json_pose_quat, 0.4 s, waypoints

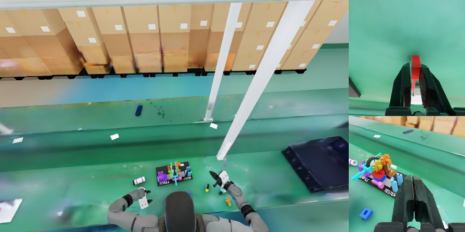R 259 -216 229, 79 56 -25, 58 -82 -1, 0. L 228 243 16, 27 8 -96, -30 96 0, 10. Camera -47 25 1129, 66 -4 -75, -7 -100 -1
{"right": {"position": [0.259, -0.216, 0.229], "rotation": [0.189, -0.752, -0.238, -0.584], "gripper": 0.000}, "left": {"position": [0.228, 0.243, 0.016], "rotation": [0.141, -0.148, 0.979, 0.022], "gripper": 0.010}}

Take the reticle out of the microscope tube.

{"left": {"position": [0.218, 0.242, 0.013], "rotation": [0.141, -0.146, 0.979, 0.025], "gripper": 0.000}}
